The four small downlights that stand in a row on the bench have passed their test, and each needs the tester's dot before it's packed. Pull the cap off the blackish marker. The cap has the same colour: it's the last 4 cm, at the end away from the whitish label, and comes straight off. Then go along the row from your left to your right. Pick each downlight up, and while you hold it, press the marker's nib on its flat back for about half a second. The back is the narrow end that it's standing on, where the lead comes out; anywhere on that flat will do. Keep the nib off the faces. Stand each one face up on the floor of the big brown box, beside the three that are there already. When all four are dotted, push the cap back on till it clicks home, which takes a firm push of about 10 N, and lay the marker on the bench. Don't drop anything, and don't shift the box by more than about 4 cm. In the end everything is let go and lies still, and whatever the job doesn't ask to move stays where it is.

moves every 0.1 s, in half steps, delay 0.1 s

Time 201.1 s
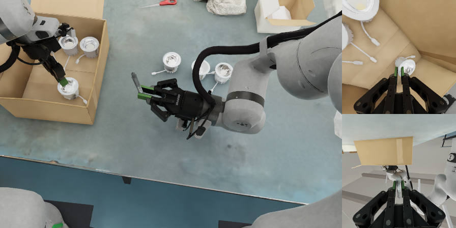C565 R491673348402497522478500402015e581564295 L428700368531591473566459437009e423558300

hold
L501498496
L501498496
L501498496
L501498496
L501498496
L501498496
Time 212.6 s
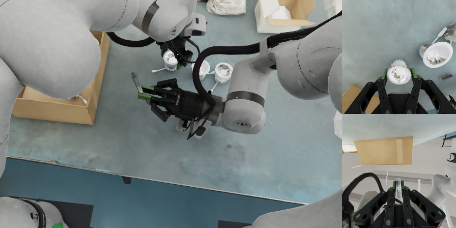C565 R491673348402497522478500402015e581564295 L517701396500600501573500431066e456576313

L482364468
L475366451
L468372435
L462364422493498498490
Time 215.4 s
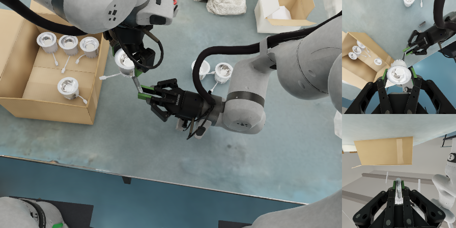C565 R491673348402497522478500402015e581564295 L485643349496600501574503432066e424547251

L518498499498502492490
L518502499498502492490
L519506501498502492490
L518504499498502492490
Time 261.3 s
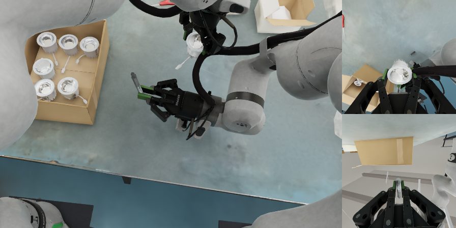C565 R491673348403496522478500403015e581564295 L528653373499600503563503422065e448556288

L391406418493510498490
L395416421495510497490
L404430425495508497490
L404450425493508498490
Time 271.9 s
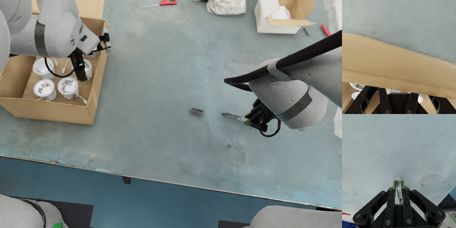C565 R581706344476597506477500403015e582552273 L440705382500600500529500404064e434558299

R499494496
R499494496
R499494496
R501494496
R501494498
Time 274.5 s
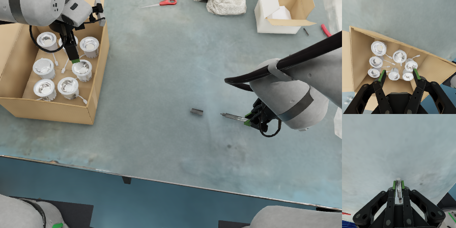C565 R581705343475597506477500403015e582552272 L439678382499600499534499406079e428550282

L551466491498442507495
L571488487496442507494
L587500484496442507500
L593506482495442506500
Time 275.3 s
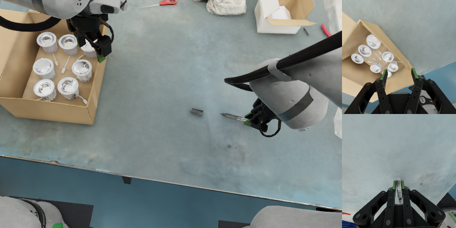C565 R581705343475597506477500403015e582552272 L455669375495600494578500437071e429549276

L601518490494440502494
L603522489494440500493
L607524488493440498500
L609526486491438499500
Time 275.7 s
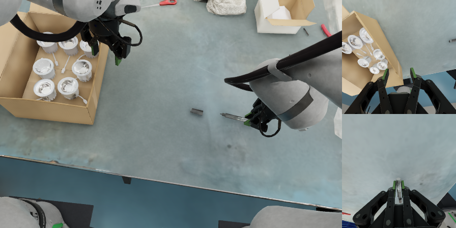C565 R581705343475597506477500403015e582552272 L468669371494599490593502464063e432549278

L609528486491438499500
L609532486491438497500
L609534486493438496500
L609538486492438494494
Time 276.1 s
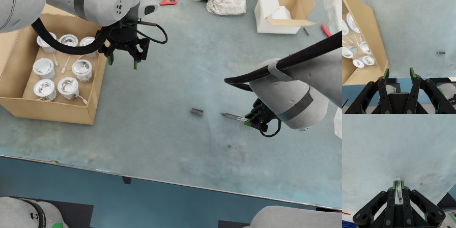C565 R581705343476597506477500403015e582552272 L480671367497599486600502491062e436550280

L609540486492438494494
L611542487492438494494
L612544491494438494500
L613544493494438494500
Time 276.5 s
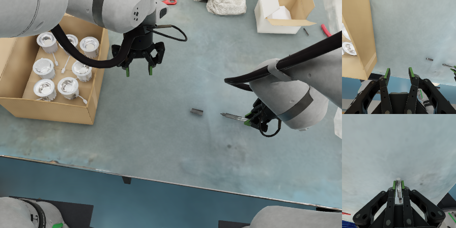C565 R581705343476597506477500403015e582552272 L492674362501598482598502519055e439552283

L612546491496438493500
L612546491496438493500
L612546491496438493500
L610544490495438491494
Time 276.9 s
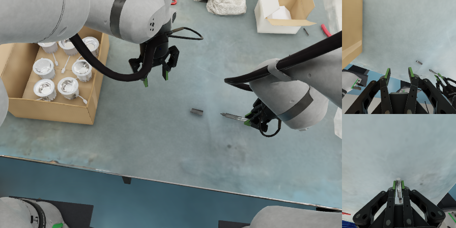C565 R581705343476597506477500403015e582552272 L504679359507598481589502545054e443553285

L610544490495436491494
L608546490495436491494
L607546488495436491500
L601552490497436490500
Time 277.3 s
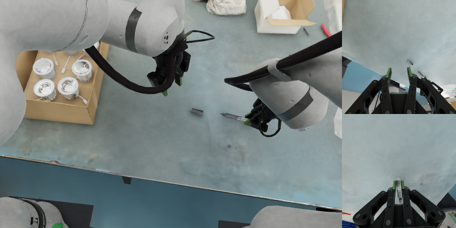C565 R581705343476597506477500403015e582552272 L517683356515597482573502568048e447555287

L596558492497436490500
L582564494497440490500
L567566494498444492500
L553564496498452492500
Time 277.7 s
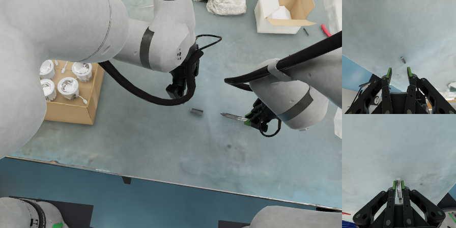C565 R581705343476597506477500403015e582552272 L528688354522596485553501585047e451557289

L539558499498458494494
L531552499498464494494
L525544501501468496495
L523540499501472496500
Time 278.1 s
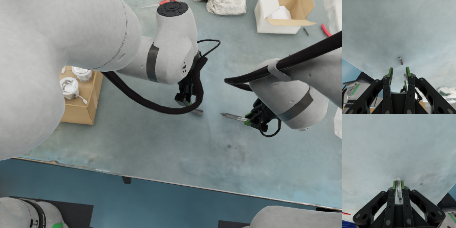C565 R581705343476597506477500403015e582552272 L533694353526596488538501592040e455560291

L520538498501474496500
L520538498501476496500
L520538498501476496500
L518536499501480496500
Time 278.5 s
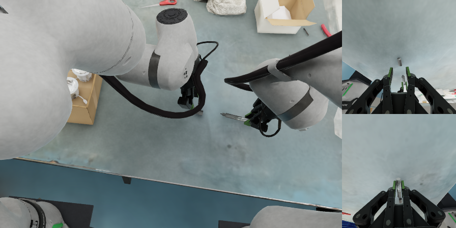C565 R581705343476597506477500403015e582552272 L534697353528596490531501595040e456561292

L514530498501484498500
L512524498501486498500
L510520499501488498500
L510520499501488498500
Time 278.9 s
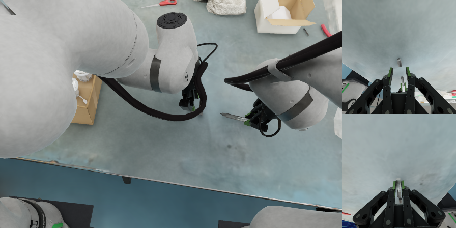C565 R581705343476597506477500403015e582552272 L535698353528595491528501596040e457562292

L510520499501488498500
L508518500499490498500
L506514498500494500500
L502506501
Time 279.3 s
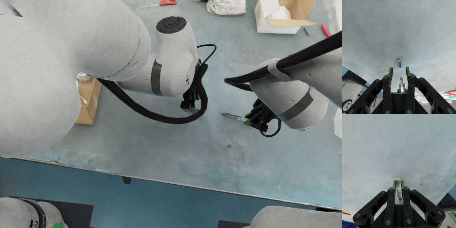C565 R581705343476597506477500403015e582552272 L536700353530595492524500597040e458562293

hold
L501496504
L501496504
L501496502
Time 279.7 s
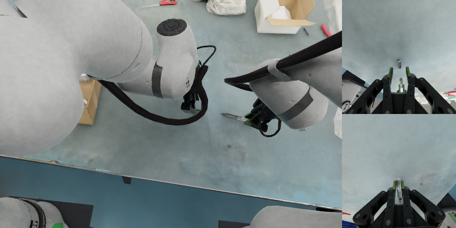C565 R581706343476597506477500403015e582552272 L536701353530595493523500597040e459563293

L501496502
L501496502
L501496502
L501496502
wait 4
R496504499 L497504497497500490500
R493508498 L496510495495500483500
R487514498 L498520492493502469500
R483516499 L496532493492504461500
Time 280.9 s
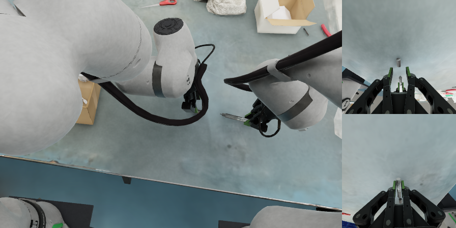C565 R581706343476597506477500403015e582552273 L537701353535593491522501598040e458563294

R480518498 L494542495497504470500
R481514499 L497544497501504481500
R483510499 L501538498502502493500
R487506500 L510530497503502497495
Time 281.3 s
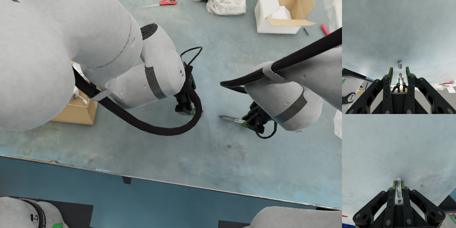C565 R579708343477597505478500402015e582553275 L536705352547587488522502597040e455565300

R490502501 L515524500503502497495
R492500502 L514518504
R492498502 L512520507
R492498502 L512520507
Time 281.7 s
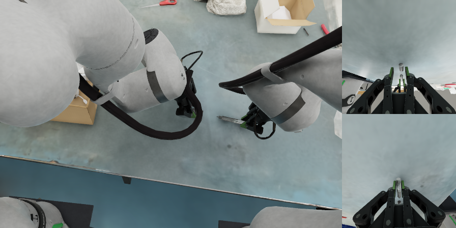C565 R579709343477597505478499402015e583553275 L537707350547587487523502597035e456566301

R492498502 L512522507
R496498501 L512520507
L511518507
L508514506
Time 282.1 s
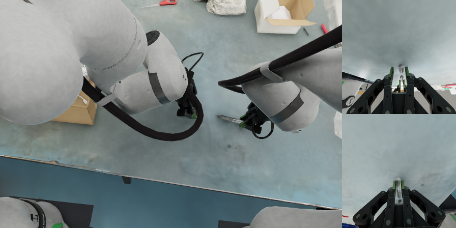C565 R578709343476597506476500403015e582553275 L538709350548587487523502597035e456567302

L506510506
L506508506
L506508506
L504508505
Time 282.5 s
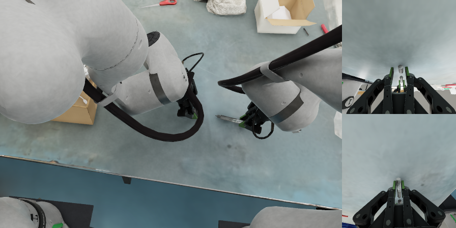C565 R578709343476597506477500403015e582553275 L539709350548587488523501597035e457568303

L501508504
L499504504
hold
hold
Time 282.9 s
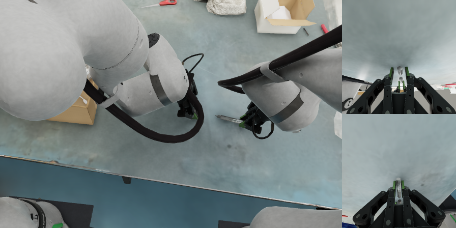C565 R578709343476597506477500403015e582553275 L539711351549587488523500597035e457569304

hold
hold
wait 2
L499498498500500500465
L499498498500500500465
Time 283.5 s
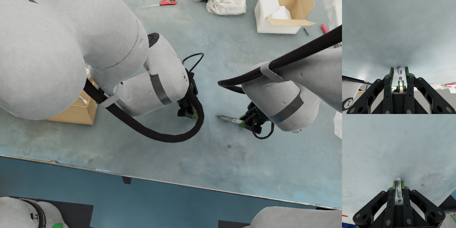C565 R578709343476597506477500403015e582553275 L539711351549587488523500597033e457569304

L499498498500500500469
L499498498500500500479
L499498498500500500484
L499498498500500500484
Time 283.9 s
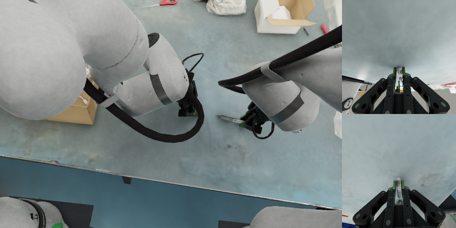C565 R578709343476597506477500403015e582553275 L539711351549586488523500597016e457569304

L498498499500500500484
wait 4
L498492499
L498484499
L498486499
L497488497
L496492495
L496494493
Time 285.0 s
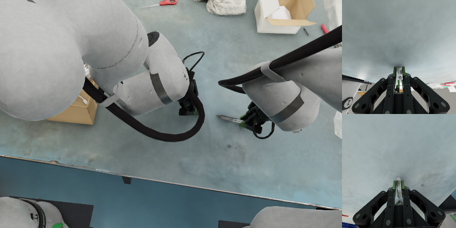C565 R578709343476597506477500403015e582553275 L540709352549586489523499597016e456569304

L496496493
L496496493
L496496493
L496496495
L499498496
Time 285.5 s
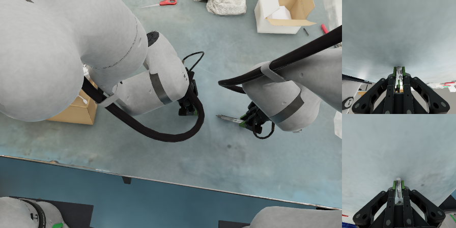C565 R578709343476597506477500403015e582553275 L539709351549586489523499597016e456568303

hold
hold
hold
hold
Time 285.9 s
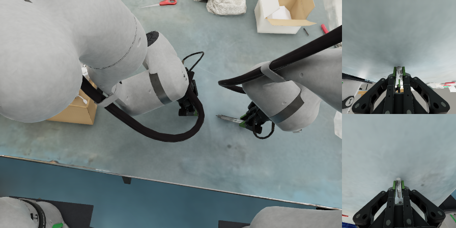C565 R578709343476597506477500403015e582553275 L539708351549586488523500597016e456568303

R492500500
R484498503
R476498505
R471498507
R467498508
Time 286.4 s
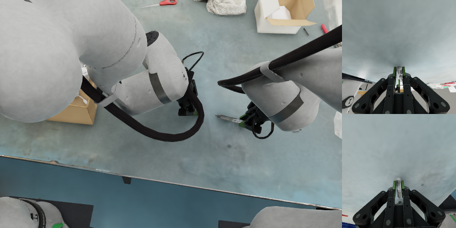C565 R577709343476597506477500403015e582553275 L539708351549586488523500597016e456568303

R466498510
R464498511
R464498513
R465500515
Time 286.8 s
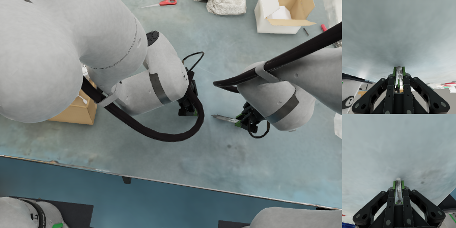C565 R574709343475597505478500402015e581553275 L539709351549587488523500597016e456568303

R465500515
R465500515
R462502514
R458504513
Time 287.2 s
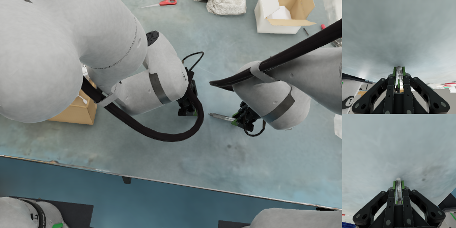C565 R571708344475597505478500402015e580553276 L539709351549587488523500597016e456568303

R458504515
R458504515 L499502504
R461506516 L499502504
R460504514 L507500502
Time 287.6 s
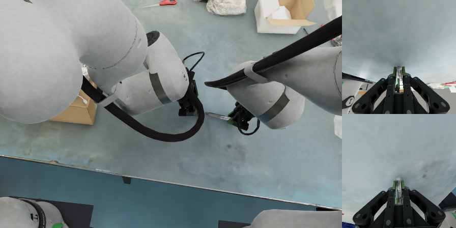C565 R567708345475597505478500403015e579553276 L539708351549586488524500597016e456568303

R460504514 L513500500
R458502515 L520498498
R458502515 L524498497
R457500515 L530496495
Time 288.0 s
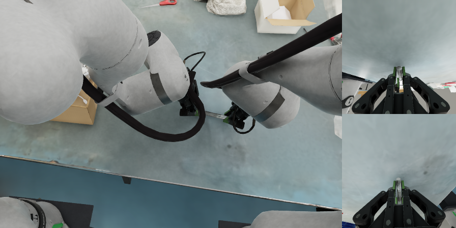C565 R564707346476597506478500403015e578553276 L540708351549587488523500597016e456568302

R451498517 L538494493
R453498516 L538494493
R446498516 L545492489
R443496517 L550490487
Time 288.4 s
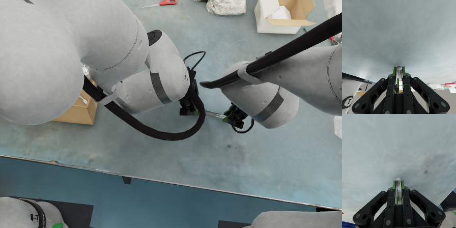C565 R564707346476597506477500403015e578553276 L540708351548587488523500597016e457568302

R438496517 L554490486
R434496518 L560490484
R430496517 L563490481
R428496518 L567490480
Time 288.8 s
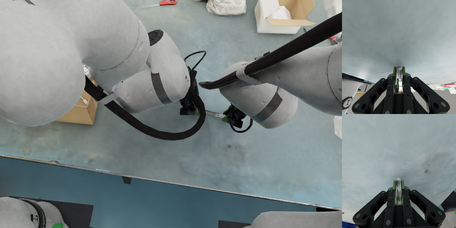C565 R563707347477597506476501403015e578553276 L540708352547588489523500597016e457568302

R428496518 L567490480
R430496517 L568488477
R429496515 L568488477498502494490
R429496515 L568488477498502494490
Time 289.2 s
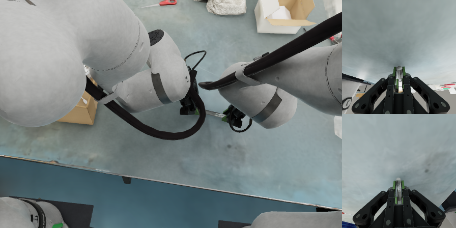C565 R563707347477597506476501403015e578553276 L540708352546588489522500597016e457568302

R429496515 L568488477498502494490
R429496515 L568488477498502494490
R429496515 L568488477498502492490
R429496515 L568488477498502492490
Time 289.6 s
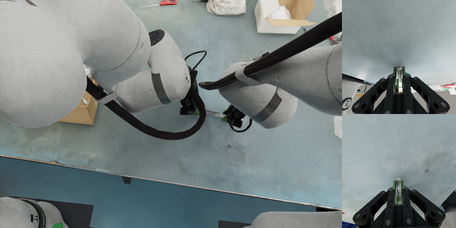C565 R563707347477597506476501403015e578553276 L540708352546588489522500597016e457568302

R443500513 L555492481498502492490
R457504509 L542496485498502492490
R467508508 L532498488498502492490
R475510506 L522502491498502492490
R482512503 L517504493498502492490
R482512503 L517504493498502492490
R488514502 L511504495498502492490
R494516502 L505506496498502492490
R498518501 L499508498498502492490
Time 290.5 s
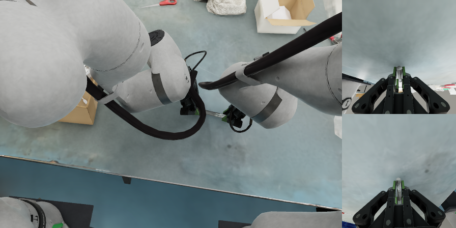C565 R563707347477597507476501403015e578553276 L540708352546588489522500598016e457568302

R504518499 L494508500498502494490
R508520500 L490508503500502494490
R508518500 L491508505500502494490
R509518501 L491506505500502494490
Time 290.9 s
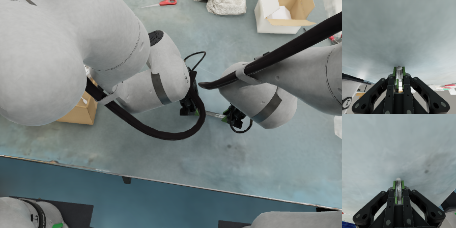C565 R563708346477597506477501403015e578553276 L540709351547588489522501598016e457568302

R509516501 L489506505
R509516501 L489506505
R509516501 L489506505
R509516501 L489506505
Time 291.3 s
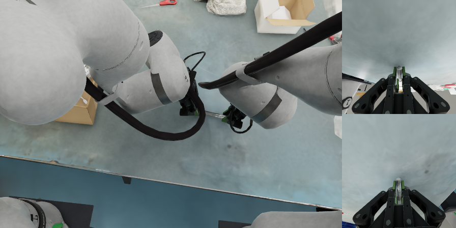C565 R563708346476597506477501403015e578553276 L540709351547587488522501598016e457568303

R509516501 L491506505
R509514501 L492504507
R511510501 L494500506
R513508500 L494498506
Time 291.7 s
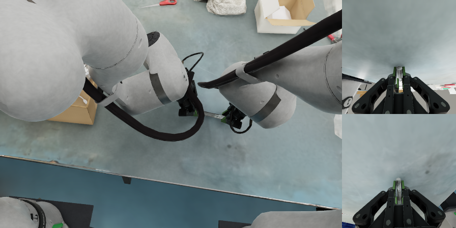C565 R563709346476597506478500403015e578554278 L539710351548587488522501598016e457569304

R513506500 L495498506
R513506500 L495498506
R507508502 L500500506
R503510503 L504502505
R503512503 L504504505
R503514503 L504506505
R503512503 L504504505
R504510505 L506502506
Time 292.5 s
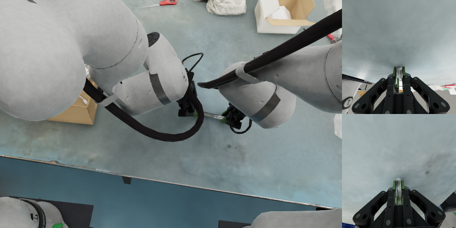C565 R562709346475597505478499403015e579554278 L539710351548587487522502597016e457569304

R504508505501500498525 L506500506504502499524
R504508505501500498525 L506500506504502499524
R504508505501500498525 L506500506504502499524
R500506506502500499516 L507500504504502499515
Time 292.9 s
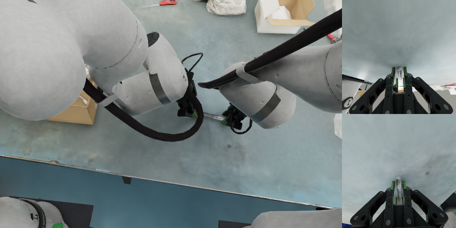C565 R563710346475597505477499403029e579554279 L539710351548587488523501597030e457569304

R495504506502500499506 L509500501502500499505
R494500506 L508502500
R493498504 L508502498
R493496504 L508502498
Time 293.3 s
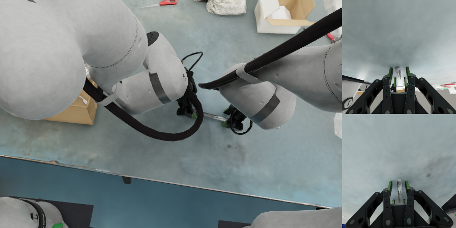C565 R564711346476597506477500403040e579555280 L539710352549587488523500597040e457569304

R494496502 L505502496
R496498501 L503500497
hold
hold
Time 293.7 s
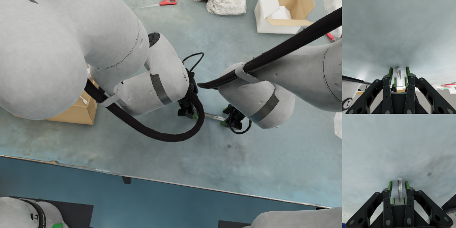C565 R563711347476597506478500402040e579555280 L540711352549587488523500597040e457569304

R505474496 L489482503
R513448496 L479464506
R521402494 L465432509
R525360486 L450402509
R530330481 L442378501
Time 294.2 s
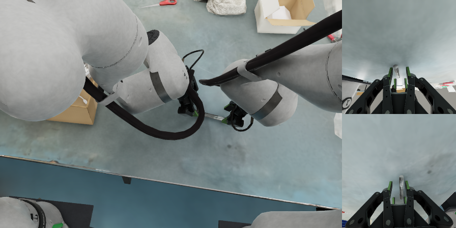C565 R564706349475597507477501403040e578553275 L539707354549586490522499597040e456568303

R525362473 L445402490
R525362465 L440398483495502506500
R519410461494500495500 L445420477494502506500
R518446463493500496500 L449432476494502506500
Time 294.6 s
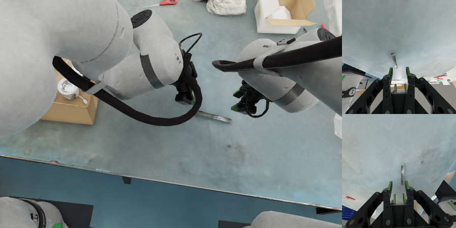C565 R566686350474596509477503403040e573548257 L536693357551585491522497597040e451561295

R515476466493500496500 L453446477494502506500
R513492469493500496500 L456460478494502508500
R512498471493500496500 L458468479494502508500
R513496473493500498500 L461472481496500507500
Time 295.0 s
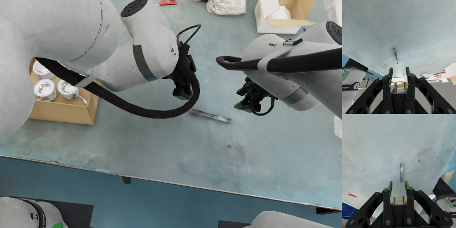C565 R566681349475596508478503403040e571547251 L534686357551585490523497597040e448557290

R511494480 L461474483495500506500
R509492487 L461474481495500506500
R504494493 L461474483494500506500
R499496496 L463478482494500508500
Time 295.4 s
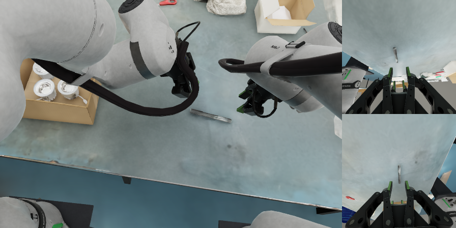C565 R568681346475597506478500403040e571547249 L533683357551585491523497597040e446556289

L465484481494502508500
L467490481496502507500
R497502503 L469492480496502507500
R497502503 L469494482495500506500
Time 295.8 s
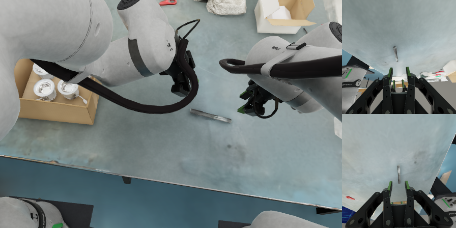C565 R568680345476597506477500403040e571547248 L533681357551585490523497597040e445555287

R497502503 L469494482495500506500
R497502503 L473492485495500506500
R497502503 L480492489
R497502503 L490494495
